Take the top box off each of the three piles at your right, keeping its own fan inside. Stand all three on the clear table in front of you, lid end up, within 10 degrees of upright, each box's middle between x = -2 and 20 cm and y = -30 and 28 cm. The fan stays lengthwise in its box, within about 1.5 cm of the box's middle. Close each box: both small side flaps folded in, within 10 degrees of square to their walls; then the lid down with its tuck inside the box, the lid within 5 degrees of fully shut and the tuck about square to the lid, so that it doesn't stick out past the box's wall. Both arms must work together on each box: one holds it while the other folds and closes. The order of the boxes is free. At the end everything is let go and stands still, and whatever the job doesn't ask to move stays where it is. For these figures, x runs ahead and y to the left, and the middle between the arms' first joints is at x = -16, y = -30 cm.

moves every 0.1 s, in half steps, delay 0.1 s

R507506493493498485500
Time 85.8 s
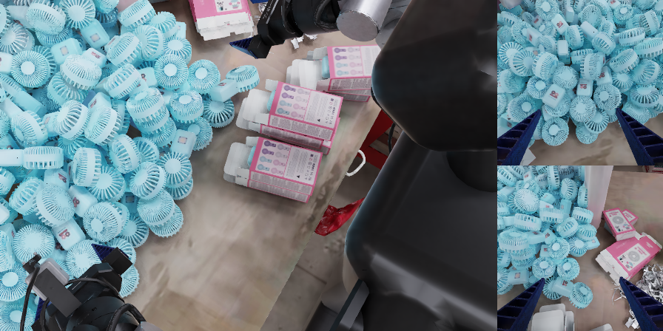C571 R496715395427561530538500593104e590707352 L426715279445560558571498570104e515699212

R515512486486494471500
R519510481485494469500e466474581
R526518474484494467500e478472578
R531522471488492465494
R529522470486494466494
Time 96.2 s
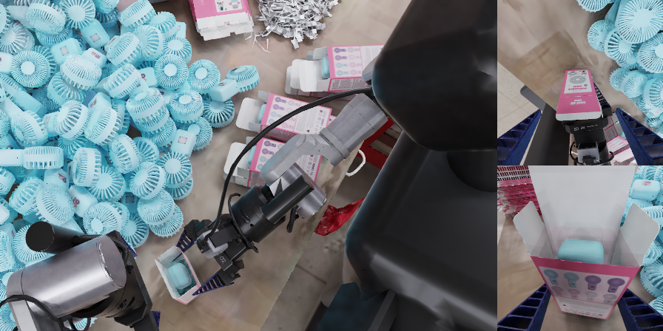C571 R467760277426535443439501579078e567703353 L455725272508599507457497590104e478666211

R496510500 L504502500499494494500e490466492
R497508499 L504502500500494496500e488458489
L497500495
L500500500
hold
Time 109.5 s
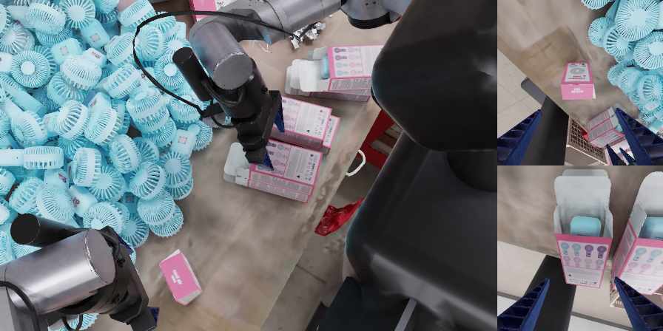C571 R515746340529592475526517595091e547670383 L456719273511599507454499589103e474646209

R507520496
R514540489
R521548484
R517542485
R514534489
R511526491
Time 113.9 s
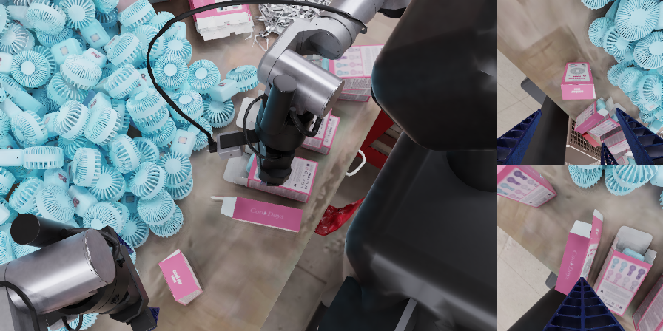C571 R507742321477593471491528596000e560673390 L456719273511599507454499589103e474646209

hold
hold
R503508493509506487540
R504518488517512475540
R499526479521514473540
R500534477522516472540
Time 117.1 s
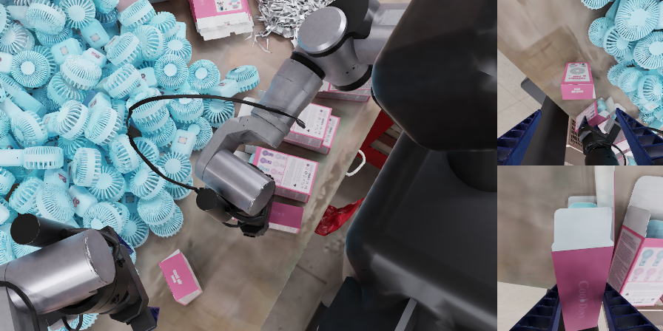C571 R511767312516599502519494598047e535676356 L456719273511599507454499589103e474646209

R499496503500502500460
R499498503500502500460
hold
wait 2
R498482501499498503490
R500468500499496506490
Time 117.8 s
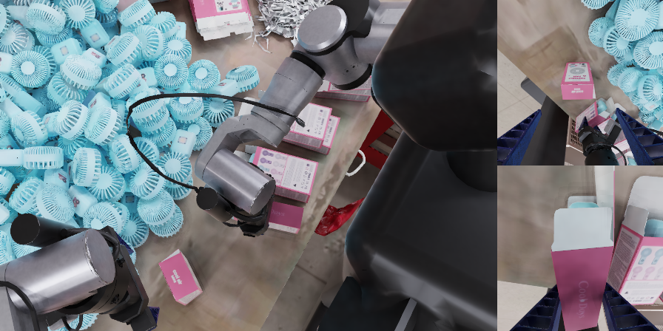C571 R511766312516599502519495598047e535676358 L456719273511599507454499589103e474646209

R497458495493490519490
R494454494489484528490
R497456488487480532490
R497462483487480532490
R501472483489480531490
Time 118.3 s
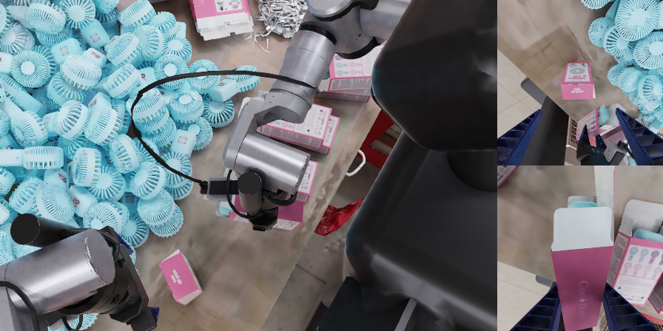C571 R509755311494600496508505600047e538672369 L456719273511599507454499589103e474646209

R501480483489482531490
R502486480489482531490
R500490481489482531490
R502494480488480529490
R502498480488482529490
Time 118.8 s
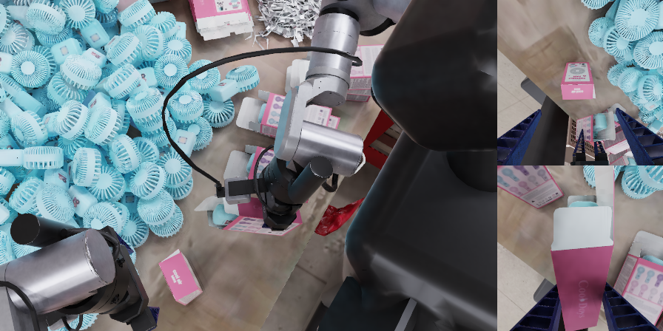C571 R507751307466592482488514598047e546673379 L456719273511599507454499589103e474646209

R502502477488482529490e552528526
R502502477488482529490e557532523
R501504476488482529490 L507502500500516500500
R500506474489482528490 L513504499500532500500
R500508469489482528490 L523506500500536500500
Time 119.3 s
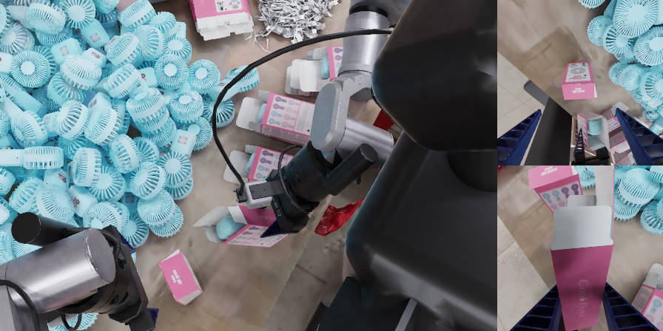C571 R505750301445576465467518593047e558679385 L457719273511599506461499592103e474646209

R496512467490484530490 L529508498499536498500
R493516462490484530490 L532510499499536498500
R491516456489482528490 L533510500500536500500e496496505
R487518449489482528490 L532508499500536500500e496494505
R484520444488484529490e553556457 L531506497498536501500
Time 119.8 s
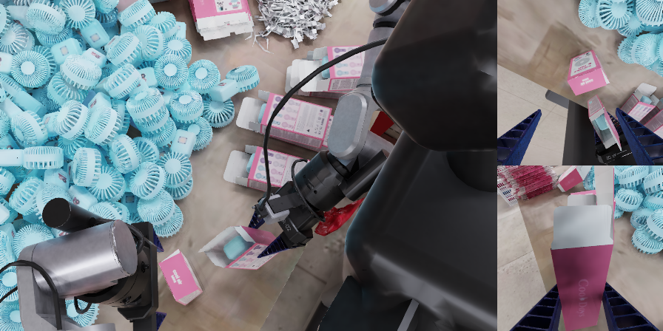C571 R501751290433553448446514583047e571688382 L464721273513599502494499600103e473647211

R481522443488486529490e562562440 L532508499498536501500
R480526446489486528490 L533510500499538498500
R479526444489486528490 L532508499499536498500
R482526452490488525490 L529508498500532500500
R489524474494494513490 L521506499500522500500
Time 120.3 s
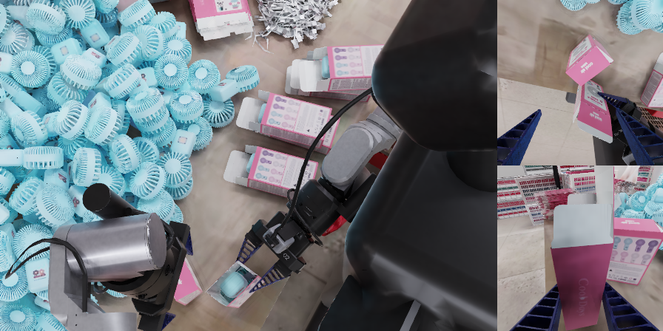C571 R496754273432525431430503571047e586703364 L472723273512599497527499596103e472647212

R489522486495498508490 L519506500499520498500
R487514475496496512490 L521506499500524500500e495492508
R491514475494496509490 L521504499500522500500e495488508
R495512489 L511502498498512501500
R496512493 L512504500500514500500
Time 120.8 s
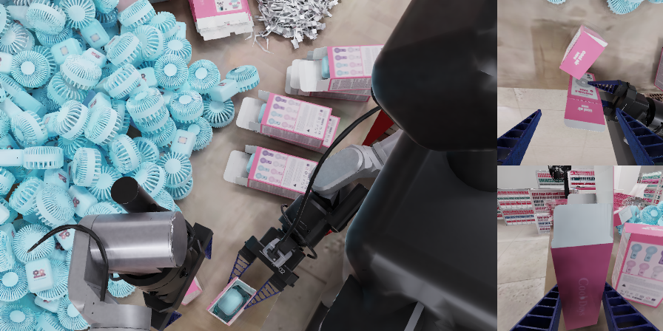C571 R493758267433515427426498567047e592708343 L477724272512599495545500589103e471647214

R498508489 L516504499500520500500
R500508488e489500497 L516504499499518498500
R499508491e488500500 L514504500499514498500
R501506490 L509502499500510500500
R500506493 L509502499500516500500e496488505
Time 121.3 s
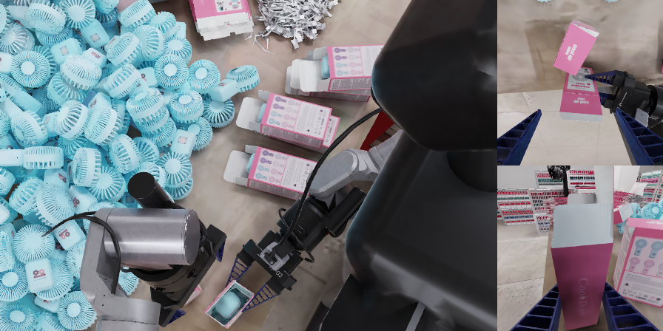C571 R492760265433515428427499568047e590708342 L480725272511599493556499583103e471648215

R500508493 L509504499500522500500e494488509
R500510496 L511502498500522500500
R501506497 L507502500500514500500
R501502497 L506502501
L502500499
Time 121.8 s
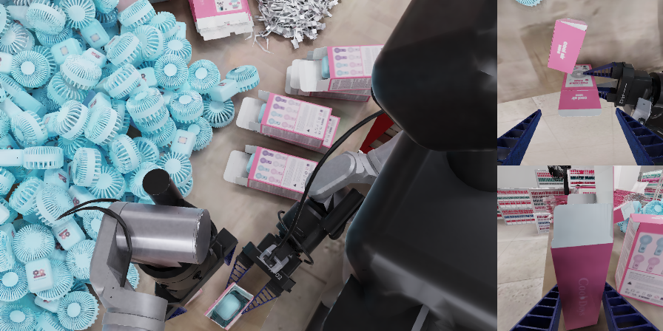C571 R492762265433515427426499568047e589709340 L482726272510599492568499574103e470646216

R502500496
R502500496
hold
Re495500508
Re495500508
R503504501
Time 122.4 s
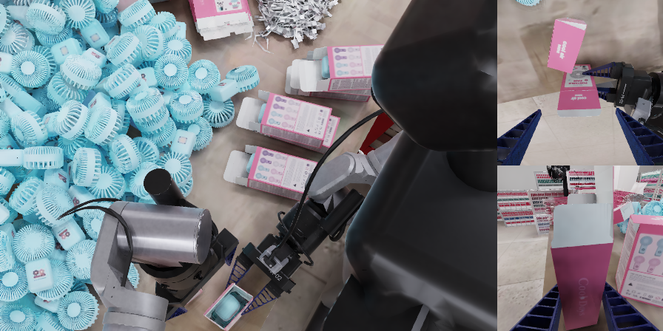C571 R492762264433515427427499568047e589709340 L482726272510599491568499573103e470647216

hold
hold
hold
hold
hold
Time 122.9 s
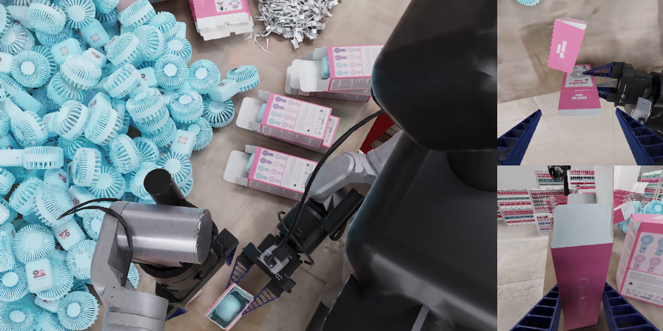C571 R492762264433515427426499568047e588708341 L482726272510599491568499573103e470646216

hold
L516500492499500503473
L533498484498500504473
L545508470498500501466
L546516460500500500478
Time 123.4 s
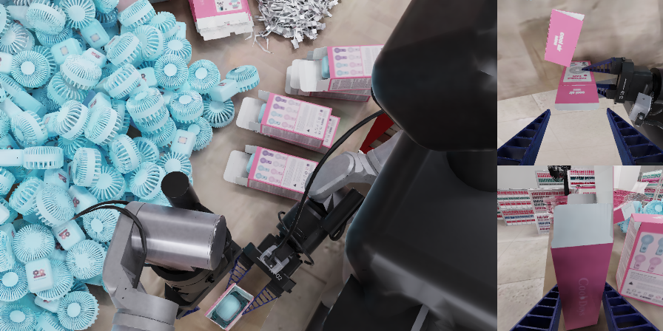C571 R492762264433515427426499568047e588708341 L486726270508599491568501573073e471646215

L533530470499500498490
L518540487
L510526496
L498514504
L485512514
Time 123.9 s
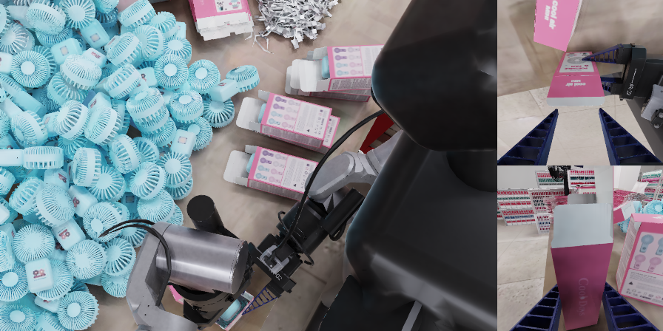C571 R492762264433515427426499568047e588708341 L491732265508599490568501573057e473648212

L485508517
L483504515
L491502508
L503502498500500500534
L509500492500500500534
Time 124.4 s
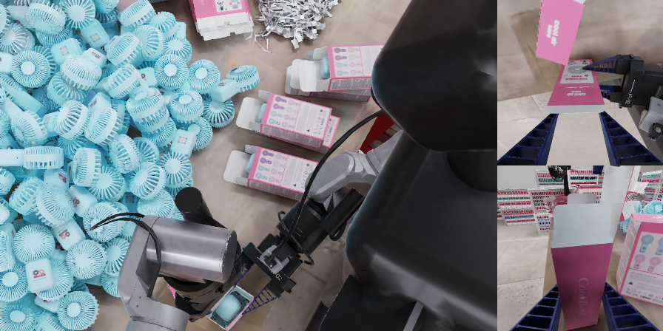C571 R492762264433515427426499568047e588708341 L488733268508599491568501573064e472649214

L509502492500500500519
L510504494500500500516
L511504491499498498514
L509506492499498498507
L508506495
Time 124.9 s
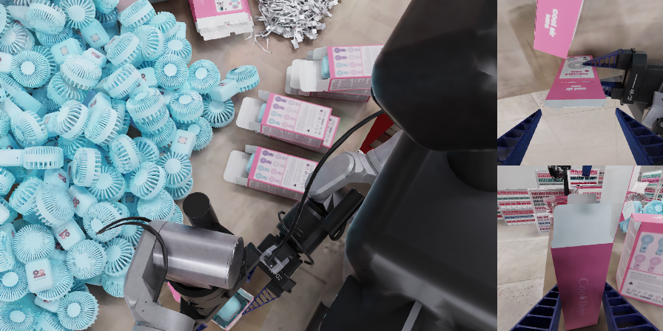C571 R492762264433515427426499568047e588708341 L490733265508599490568502573103e472649213

L505502497
hold
hold
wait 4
L503518498
L506534494
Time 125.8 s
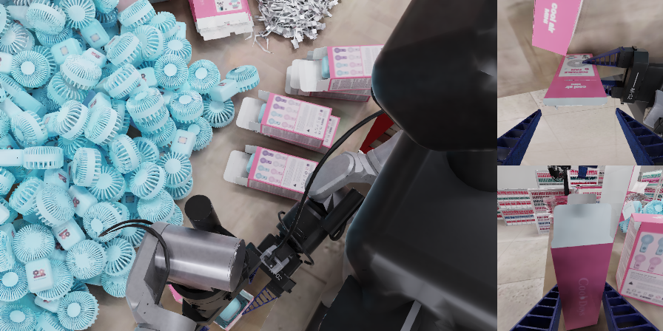C571 R492762264433515427426499568047e588708341 L491734265508599490568501573103e473649212

L509534492500500500485
L506528494500500500485
L503518498500500500473
L500510500500500500479
L500508500500500500471
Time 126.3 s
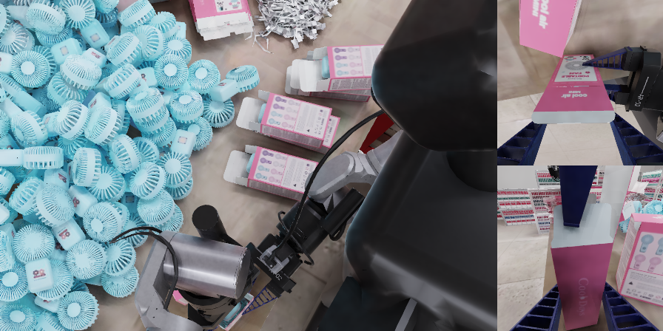C571 R492762264433515427426499568047e588708341 L492741264508599490568501573075e473653212

L500510500500500500480
L500512500500500500482
L498512501500500500490
L500510500499500498495
L500508500
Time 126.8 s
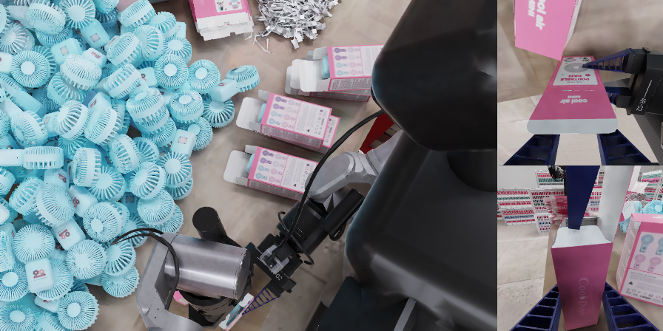C571 R492762264433515427426499568047e588708341 L492743264508599491568501573043e474653212

L498484501
L498462501
L491438508500502500500
L490428511495500496500
L473440521494500494500
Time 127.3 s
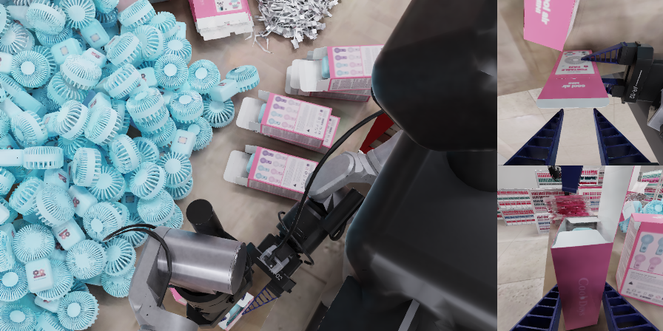C571 R492762264433515427426499568047e588708341 L493734264512599489568501573042e472650213

L463456531493500493500
L462482533491500494500
L463502535491500494500
L478522518492498491500
L488532507493498493500
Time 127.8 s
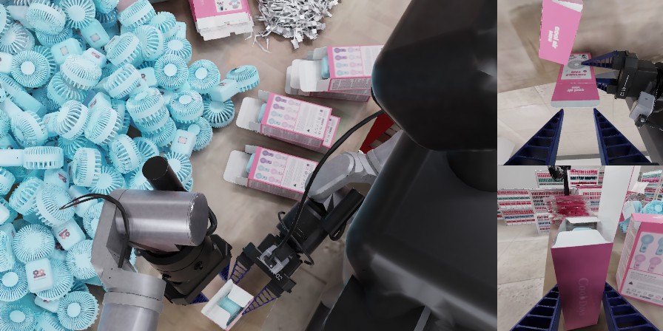C571 R492762264433515427426499568047e588708341 L485728271519597482568501573042e469651222

L512528485495500496500e498496504
L530520469e503482482
L540514458
L543518456
L543518456
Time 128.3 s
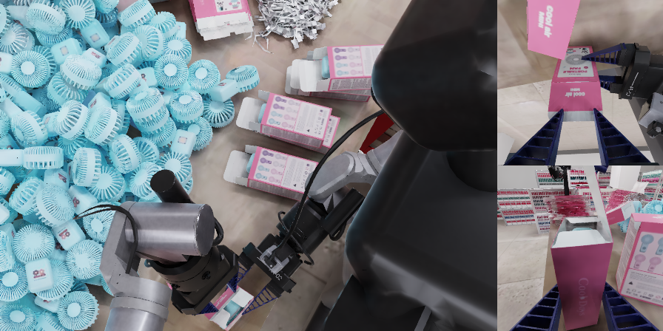C571 R492762264433515427426499568047e588708341 L491734265521596479568501573042e469650221

L542516462
L526510477
L517510485
L514514484
L511520488
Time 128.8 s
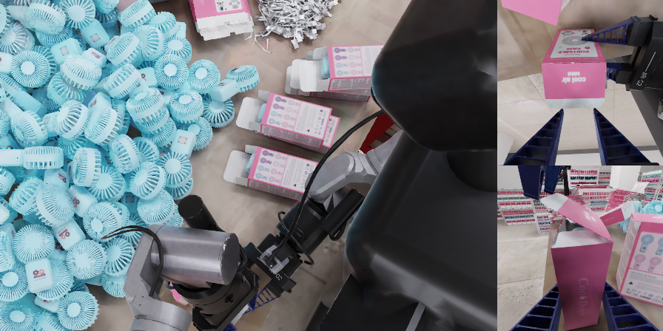C571 R492762264433515427426499568047e588708341 L498738258521596479568501573042e471651215

L501524497
L497516502
L494508506
L490506511
L489504509
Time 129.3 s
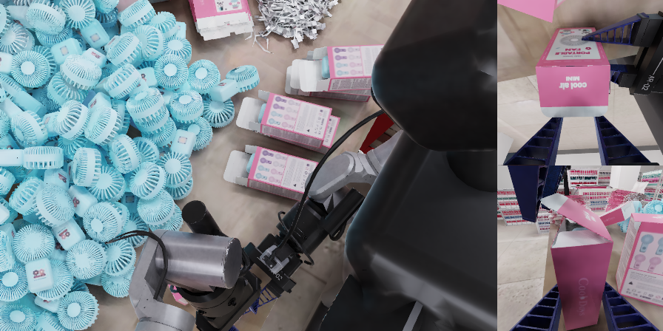C571 R492762264433515427426499568047e588708341 L499741258521595479568501573042e472653215

L488500507
L490500506
L489500509
L488500510
L489500509
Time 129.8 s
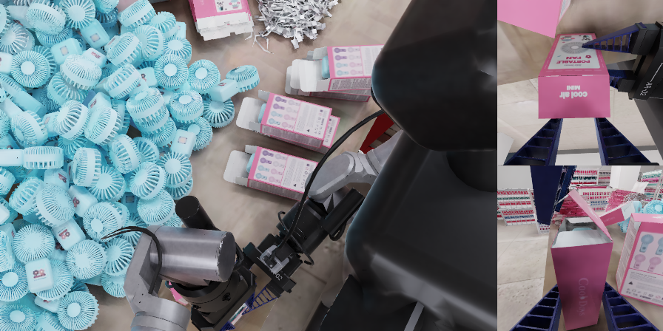C571 R492762264433515427426499568047e588708341 L497742260521595479568501573042e471653217

L494500506
L497500502
L497500502
L497500502
L497500502
L497498502
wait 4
L503490498
L507480493
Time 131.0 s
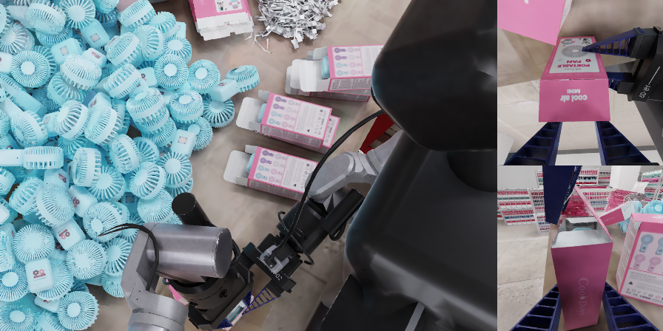C571 R492762264433515427426499568047e588708341 L496741261521595479568501573042e471653217

L503466498501500502500
L498456504503500505500
L483466518507500507500
L475482525506500506500
L478504521506500506500
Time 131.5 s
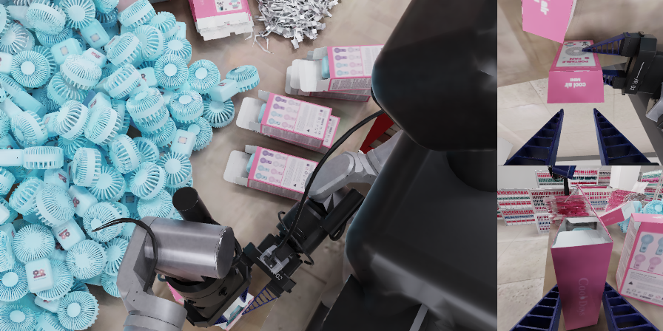C571 R492762264433515427426499568047e588708341 L493734263517597483568501573042e471649216

L485522514506500506500
L503530498505500504500
L516530488504500502500
L520524483501500502500
L516514488
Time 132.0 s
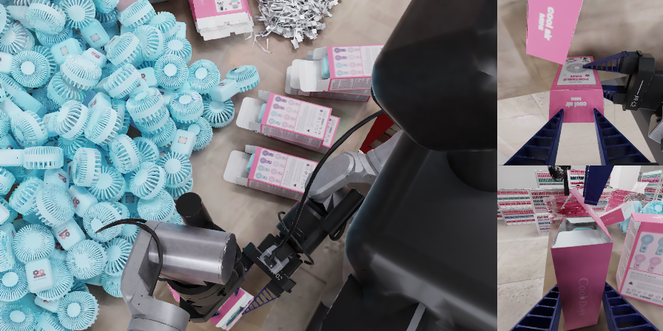C571 R492762264433515427426499568047e588708341 L490739265511599488568501573042e471650215

L514510489
L512512490
L514512489
L514510489
L514508492
